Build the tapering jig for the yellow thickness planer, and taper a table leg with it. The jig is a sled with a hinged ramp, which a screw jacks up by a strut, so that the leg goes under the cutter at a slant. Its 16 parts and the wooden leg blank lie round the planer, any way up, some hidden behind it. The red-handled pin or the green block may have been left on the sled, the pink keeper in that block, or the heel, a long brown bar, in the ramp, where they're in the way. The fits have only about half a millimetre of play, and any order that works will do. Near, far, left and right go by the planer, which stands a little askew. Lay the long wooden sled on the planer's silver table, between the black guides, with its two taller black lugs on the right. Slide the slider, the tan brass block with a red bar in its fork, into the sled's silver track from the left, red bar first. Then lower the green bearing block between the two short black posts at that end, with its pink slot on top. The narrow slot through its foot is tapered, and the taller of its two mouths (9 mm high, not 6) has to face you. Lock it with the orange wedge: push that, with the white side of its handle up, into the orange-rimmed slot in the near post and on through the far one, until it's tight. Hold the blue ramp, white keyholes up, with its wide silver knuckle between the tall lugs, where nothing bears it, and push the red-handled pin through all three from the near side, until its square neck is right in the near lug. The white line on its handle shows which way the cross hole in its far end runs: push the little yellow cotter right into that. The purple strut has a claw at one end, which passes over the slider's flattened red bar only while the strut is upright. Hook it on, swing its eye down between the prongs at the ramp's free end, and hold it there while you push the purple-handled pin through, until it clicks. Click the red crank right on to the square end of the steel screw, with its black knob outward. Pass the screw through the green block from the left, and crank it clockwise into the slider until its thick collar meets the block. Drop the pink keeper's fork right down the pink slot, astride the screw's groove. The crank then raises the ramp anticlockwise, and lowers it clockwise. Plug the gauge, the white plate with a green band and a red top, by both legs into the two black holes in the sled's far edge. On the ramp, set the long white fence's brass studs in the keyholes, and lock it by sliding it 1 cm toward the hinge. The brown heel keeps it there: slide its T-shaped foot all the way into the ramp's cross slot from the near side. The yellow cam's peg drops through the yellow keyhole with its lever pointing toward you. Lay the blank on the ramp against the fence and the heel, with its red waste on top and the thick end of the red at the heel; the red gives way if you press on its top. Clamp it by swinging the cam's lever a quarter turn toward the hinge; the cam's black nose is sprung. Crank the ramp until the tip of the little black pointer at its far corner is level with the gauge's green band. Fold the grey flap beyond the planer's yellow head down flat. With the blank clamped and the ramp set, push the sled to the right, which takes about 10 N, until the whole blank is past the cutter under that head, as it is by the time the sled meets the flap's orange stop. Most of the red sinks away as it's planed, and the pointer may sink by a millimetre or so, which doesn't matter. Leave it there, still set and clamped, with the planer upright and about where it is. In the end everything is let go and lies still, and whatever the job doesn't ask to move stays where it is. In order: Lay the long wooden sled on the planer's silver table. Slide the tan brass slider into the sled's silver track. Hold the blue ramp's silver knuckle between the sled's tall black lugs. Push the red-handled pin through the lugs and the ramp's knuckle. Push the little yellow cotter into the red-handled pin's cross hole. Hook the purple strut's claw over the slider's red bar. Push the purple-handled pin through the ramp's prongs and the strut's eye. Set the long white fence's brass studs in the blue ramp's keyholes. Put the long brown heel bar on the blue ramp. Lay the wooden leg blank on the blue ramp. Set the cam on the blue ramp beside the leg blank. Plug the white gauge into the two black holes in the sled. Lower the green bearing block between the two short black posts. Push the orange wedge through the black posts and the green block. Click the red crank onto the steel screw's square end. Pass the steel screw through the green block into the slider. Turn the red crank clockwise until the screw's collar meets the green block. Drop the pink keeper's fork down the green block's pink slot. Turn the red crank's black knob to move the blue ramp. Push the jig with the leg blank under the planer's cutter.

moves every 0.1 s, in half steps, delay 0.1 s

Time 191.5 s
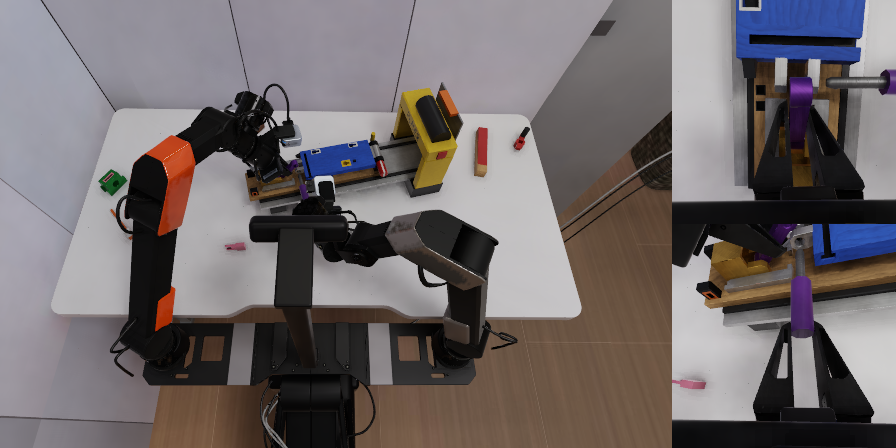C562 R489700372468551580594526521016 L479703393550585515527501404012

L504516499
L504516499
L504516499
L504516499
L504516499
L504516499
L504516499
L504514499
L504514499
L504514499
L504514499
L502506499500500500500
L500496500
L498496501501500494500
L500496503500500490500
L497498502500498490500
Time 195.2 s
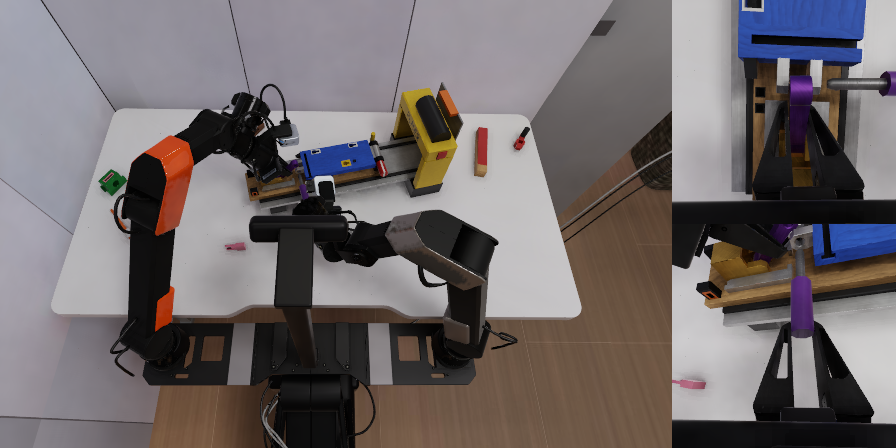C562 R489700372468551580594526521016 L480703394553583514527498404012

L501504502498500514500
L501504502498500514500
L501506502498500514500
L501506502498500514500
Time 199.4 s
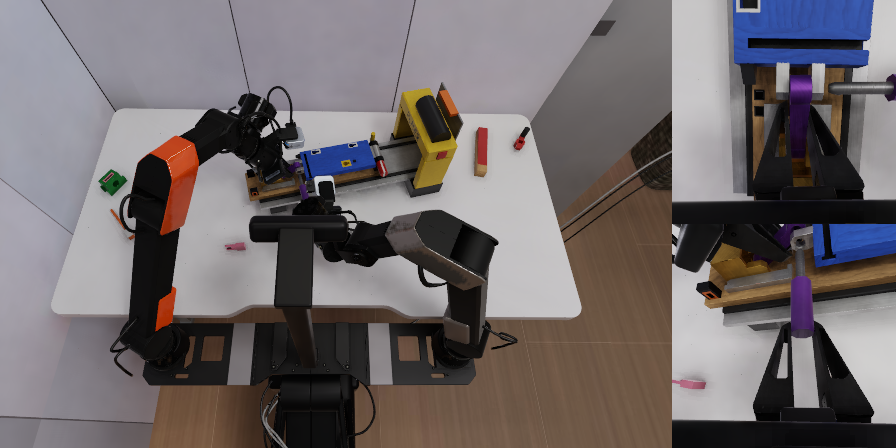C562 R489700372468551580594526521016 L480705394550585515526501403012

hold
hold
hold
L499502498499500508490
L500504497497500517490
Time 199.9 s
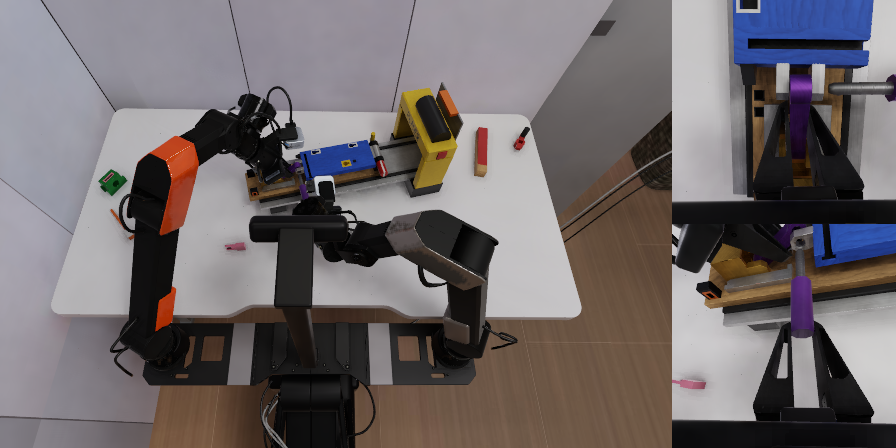C562 R489700372468551580594526521016 L480705394550586515526501403012

L500506500497500519490
L497508500495500518490
L497508500497500517490
L497510500497500517490
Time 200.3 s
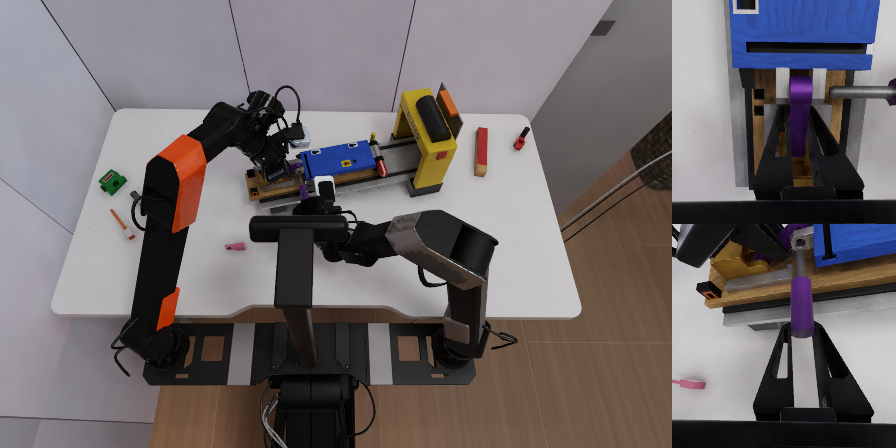C562 R489700372468551580594526521016 L480705394540591513526502403012

L497510500496500512490
L497508500497500507490
L497508500
L497508500
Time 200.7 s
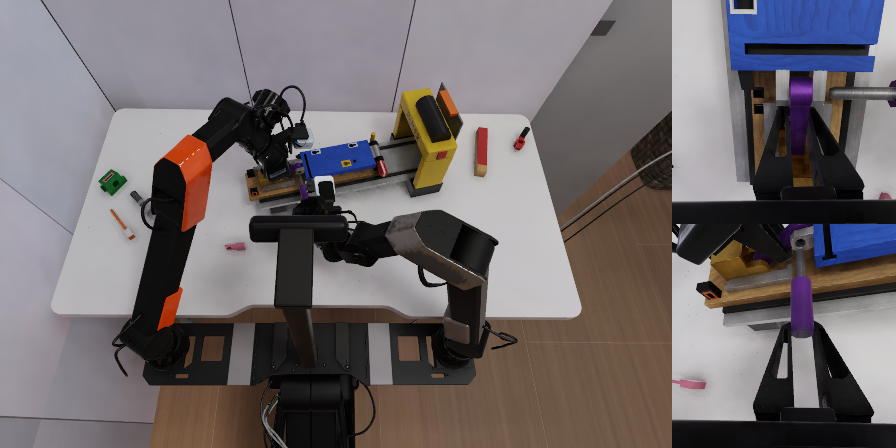C562 R489700372468551580594526521016 L480705394537592512526502403012

L497508500
L497508500
L498508497
L498508497
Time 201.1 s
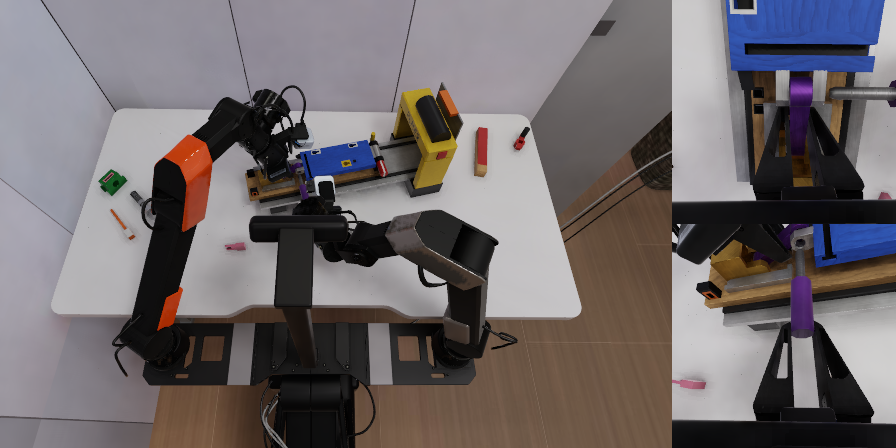C562 R489700372468551580594526521016 L480705394536592512526502403012

L496508498
L496508498
L498508497
L498508497
L496508498
L499504498
L499500498496500501490
L499500498491500501490
L499502498490502502490
L500504497492502503490
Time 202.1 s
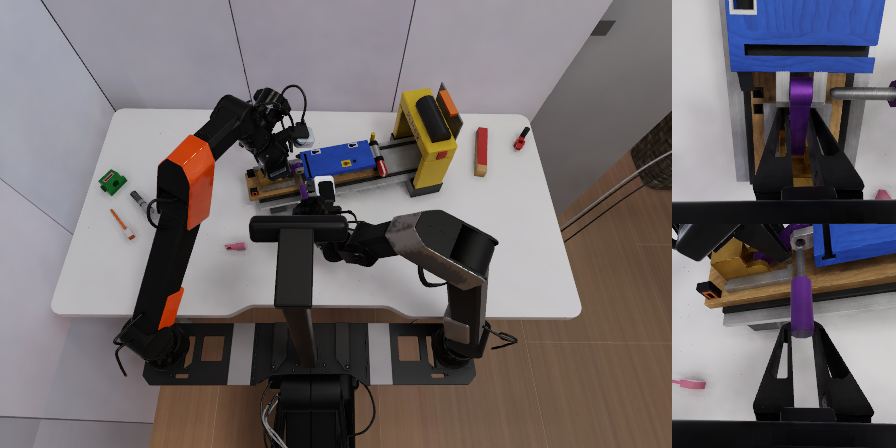C562 R489700372468551580594526521016 L480705394535593508525499403012

hold
hold
hold
hold
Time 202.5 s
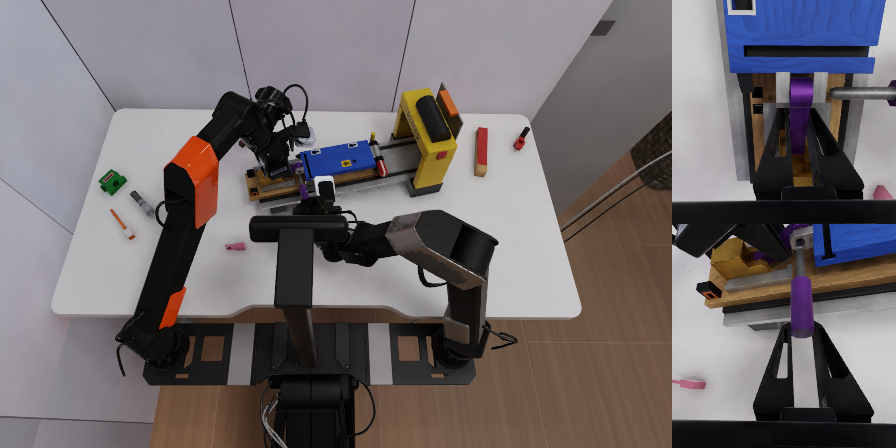C562 R489700372468551580594526521016 L480705394534594507525499403012

R499504496507502500490
R500508493514504502490
R499516488516502501490
R499518488512500499490
R500512493
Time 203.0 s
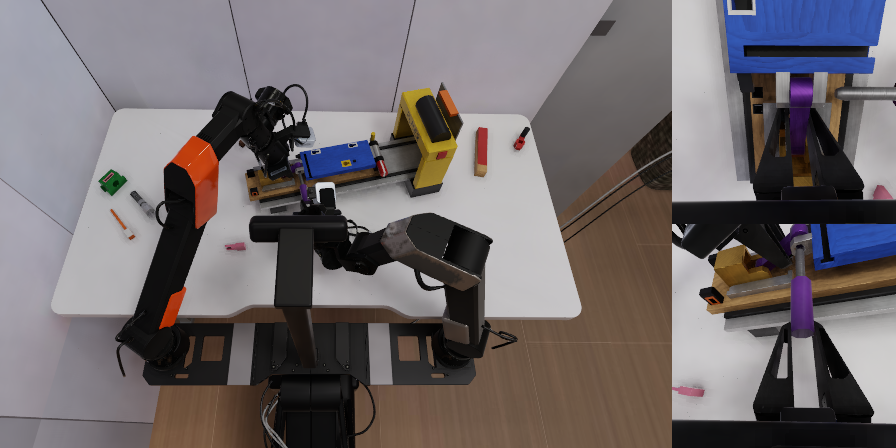C562 R489700371469542585594526522016 L480705394534594507525498403012

R500506497
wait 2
R501500502
R502500503500502500490
R499500508
R495500513
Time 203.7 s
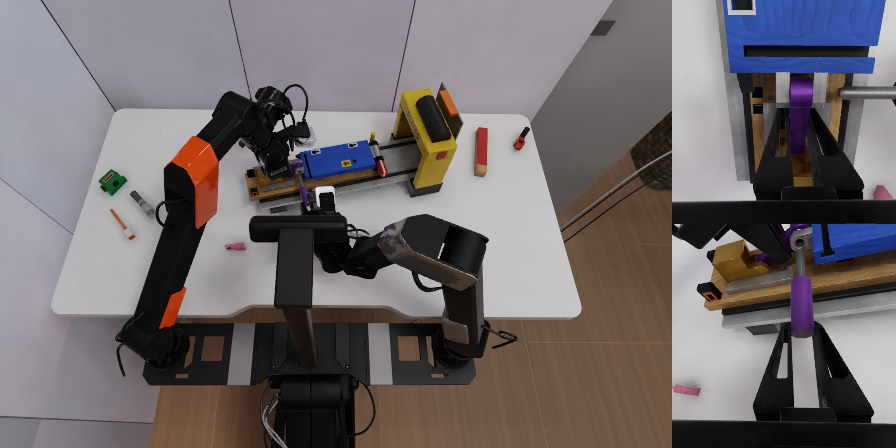C562 R489701371469541586594525522016 L480705394534594507525498403012

R494498512
R498500511
R498500511
R498500511
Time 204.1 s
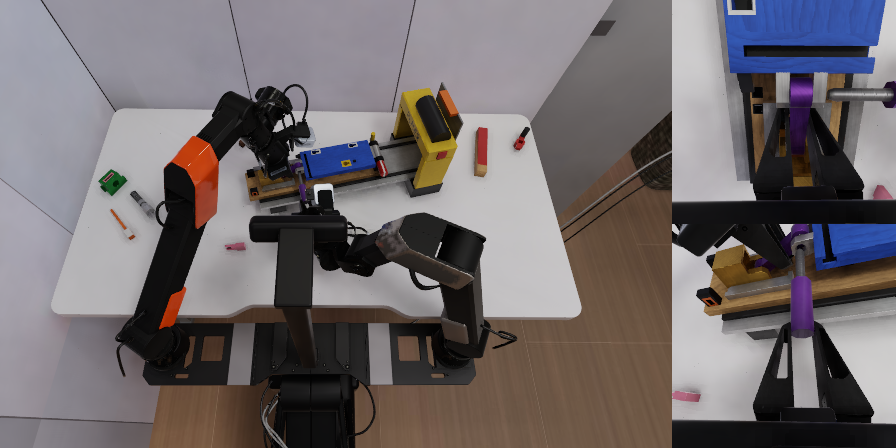C562 R488701373470541586594525521016 L480705394534594507525498403012

R498500514
R499502508
R499502506
hold
